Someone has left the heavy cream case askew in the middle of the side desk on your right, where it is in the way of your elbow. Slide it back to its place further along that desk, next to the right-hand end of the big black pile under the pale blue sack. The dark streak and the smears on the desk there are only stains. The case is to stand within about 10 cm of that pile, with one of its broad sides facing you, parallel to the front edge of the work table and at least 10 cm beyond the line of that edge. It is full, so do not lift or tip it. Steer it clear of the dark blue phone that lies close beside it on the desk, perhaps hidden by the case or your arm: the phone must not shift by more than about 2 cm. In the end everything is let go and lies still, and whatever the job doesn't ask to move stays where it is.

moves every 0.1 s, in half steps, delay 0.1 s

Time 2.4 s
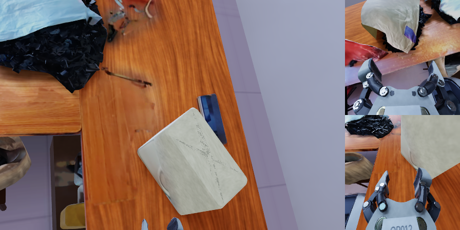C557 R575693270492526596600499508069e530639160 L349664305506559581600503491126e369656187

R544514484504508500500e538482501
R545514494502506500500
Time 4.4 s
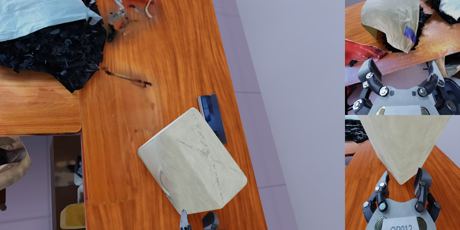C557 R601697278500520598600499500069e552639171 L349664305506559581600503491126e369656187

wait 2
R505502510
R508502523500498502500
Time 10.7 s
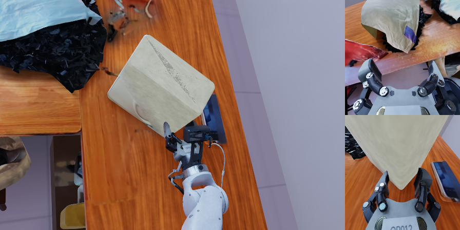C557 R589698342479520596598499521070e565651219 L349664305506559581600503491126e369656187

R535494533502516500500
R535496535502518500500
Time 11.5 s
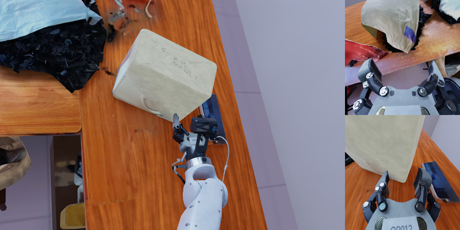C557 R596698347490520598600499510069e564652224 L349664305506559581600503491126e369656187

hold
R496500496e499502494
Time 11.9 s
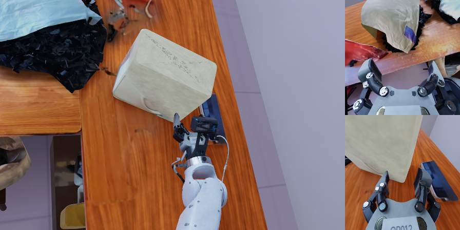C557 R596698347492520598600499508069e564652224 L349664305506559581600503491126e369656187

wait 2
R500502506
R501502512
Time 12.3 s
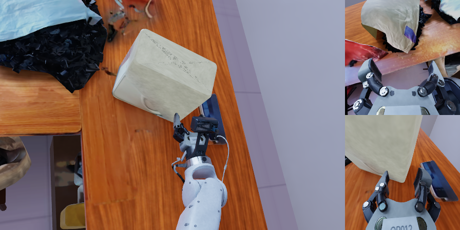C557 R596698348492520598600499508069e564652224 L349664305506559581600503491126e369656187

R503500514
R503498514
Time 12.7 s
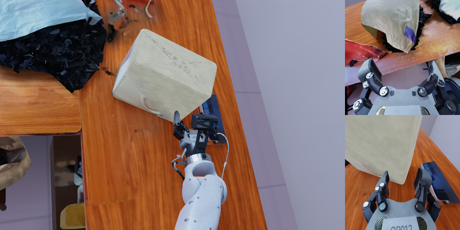C557 R596698350492520598600500508069e563652227 L349664305506559581600503491126e369656187

R509496513
R509498515500504498500
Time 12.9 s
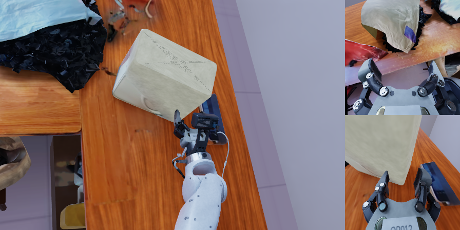C557 R597698351493520598600500507069e563652228 L349664305506559581600503491126e369656187

R511498517500506498500
R510498519500506500500
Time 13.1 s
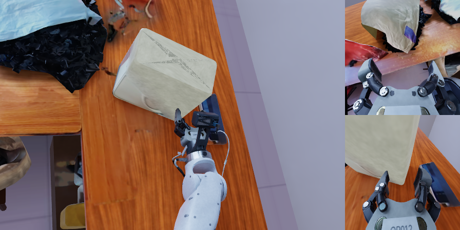C557 R598698352495520598600499506069e563652229 L349664305506559581600503491126e369656187

R512498521500508500500
R512498523500508500500
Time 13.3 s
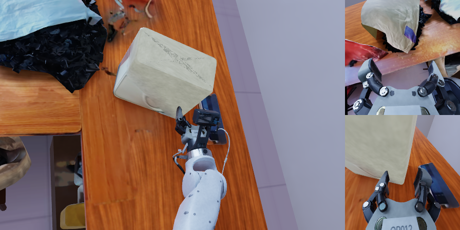C557 R599698354497520598600500503069e562652231 L349664305506559581600503491126e369656187

R512498527500508500500
R512500529500508500500
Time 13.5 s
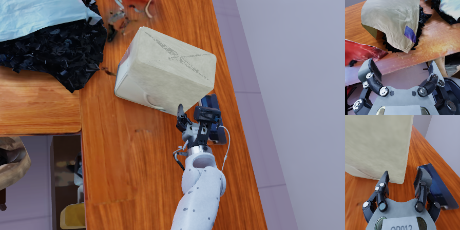C557 R600698356499520598600500501069e562652233 L349664305506559581600503491126e369656187

R510500529500510500500
R510498529500510500500
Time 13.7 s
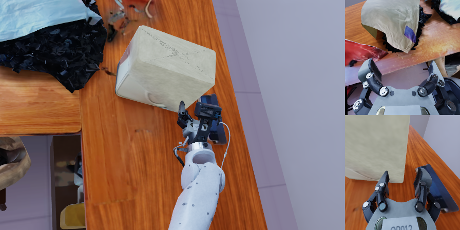C557 R601698358502520598600500498069e561652236 L349664305506559581600503491126e369656187

R508498529500508500500
R507496531500508500500
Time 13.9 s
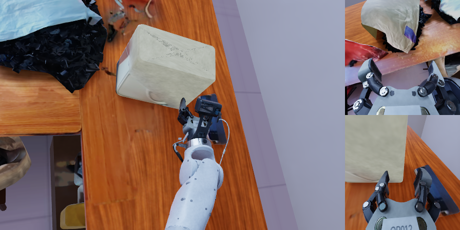C557 R603698361506521598600499494069e560652239 L349664305506559581600503491126e369656187

R505498531500508500500
R503498530500508500500
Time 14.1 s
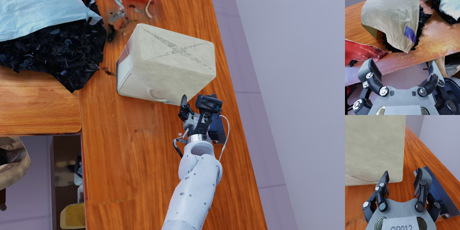C557 R604698363508521597600499492069e559652241 L349664305506559581600503491126e369656187

R502498528500508500500
R500498526
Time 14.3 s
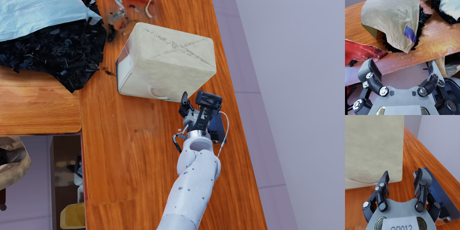C557 R604698366511521597599499488069e558651244 L349664305506559581600503491126e369656187

R498498522500504502500
R497498514
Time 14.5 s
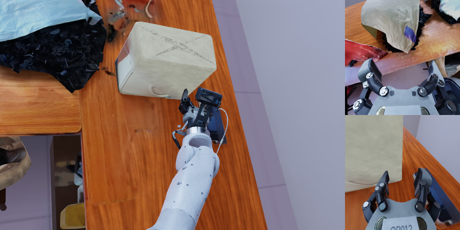C557 R605698368513521597599499487069e557651247 L349664305506559581600503491126e369656187

R497496512
R497498514500502500500
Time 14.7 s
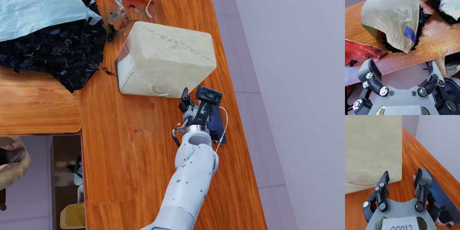C557 R605698369514521597599500486069e557650248 L349664305506559581600503491126e369656187

R497498516
R497498516500504500500
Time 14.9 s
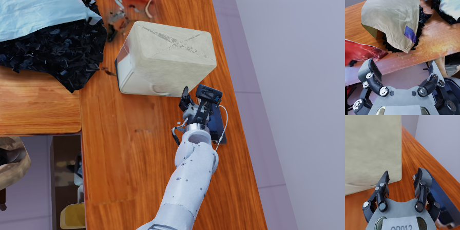C557 R605698370515522596599500485069e556650249 L349664305506559581600503491126e369656187

R497498514
R495498510
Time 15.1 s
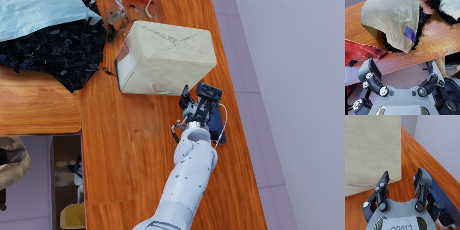C557 R605698371517522596599500483069e556650250 L349664305506559581600503491126e369656187

R496498506
R496498504
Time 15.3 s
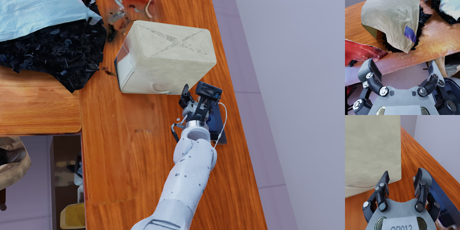C557 R605698372517522596598500483069e555649251 L349664305506559581600503491126e369656187

R496498504
R496498504
R496498504
R496498504
R496498504
R491492483500500500540
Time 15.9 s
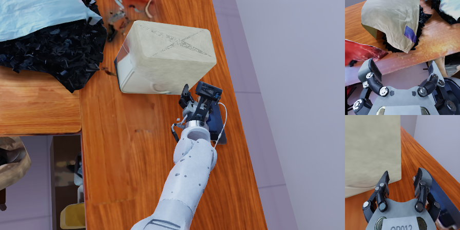C557 R605698372517522596598500483069e556650251 L349664305506559581600503491126e369656187

R487486461500500500540
R487476443498498500540
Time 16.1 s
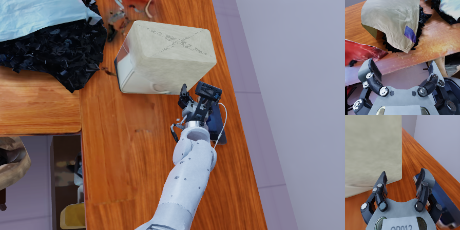C557 R604696368517522596598500482100e557652244 L349664305506559581600503491126e369656187

R487472435494498500525
R494476457498498498513
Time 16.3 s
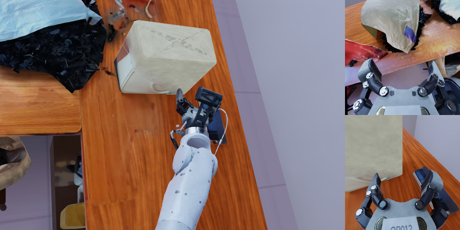C557 R603695364517524596598501483116e558654237 L349664305506559581600503491126e369656187

R492466451496500500505
R489454435490500501500
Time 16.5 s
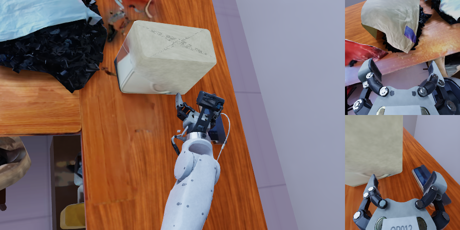C557 R602692359516525595599500483124e559655230 L349664305506559581600503491126e369656187

R486436427490498499500
R488434427488500499500
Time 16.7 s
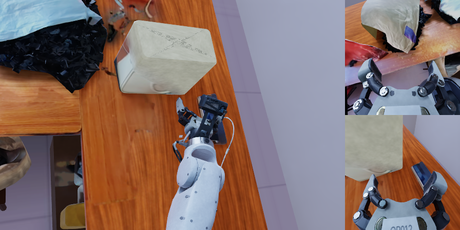C557 R601687352516529594599500483125e561655221 L349664305506559581600503491126e369656187

R494460457494500500500
R497482488
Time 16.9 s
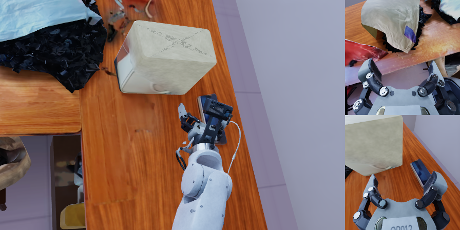C557 R600680345516533593599499483125e562654214 L349664305506559581600503491126e369656187

hold
hold
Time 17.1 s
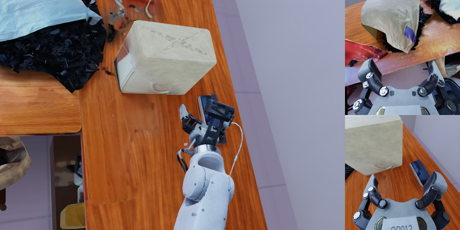C557 R600681345516533593599500483125e562654213 L349664305506559581600503491126e369656187

hold
hold
